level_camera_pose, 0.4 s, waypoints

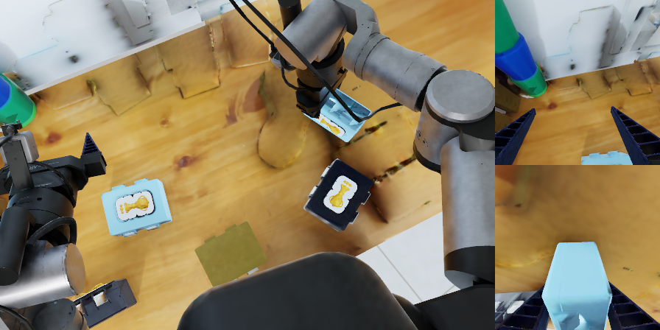R 164 966 307, 14 98 -11, 60 0 80, 58. L -322 784 181, -17 58 80, 98 1 20, 103. Camera 1016, 0 98 18, 100 0 0
R541741327514598489560500580058 L419696295483558580598501520103

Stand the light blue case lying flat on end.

R541742327514598489560500580071
